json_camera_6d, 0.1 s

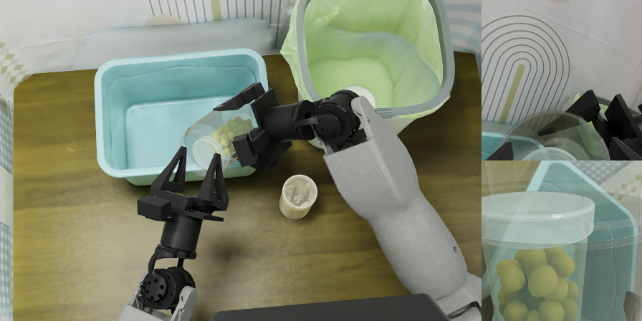R -18 -49 1056, -80 9 60, -34 -89 -31, 86. L -66 -5 981, 23 -97 3, 87 19 -46, 62. Camera 1273, 0 -27 -96
{"right": {"position": [-0.018, -0.049, 1.056], "rotation": [-0.504, 0.452, -0.736, -0.338, -0.887, -0.314], "gripper": 0.086}, "left": {"position": [-0.066, -0.005, 0.981], "rotation": [-0.444, -0.135, -0.886, 0.867, 0.187, -0.463], "gripper": 0.062}}

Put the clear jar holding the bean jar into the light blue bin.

{"right": {"position": [-0.021, -0.047, 1.051], "rotation": [-0.486, 0.462, -0.742, -0.342, -0.882, -0.325], "gripper": 0.070}, "left": {"position": [-0.078, 0.000, 0.976], "rotation": [-0.436, -0.147, -0.888, 0.876, 0.158, -0.456], "gripper": 0.062}}
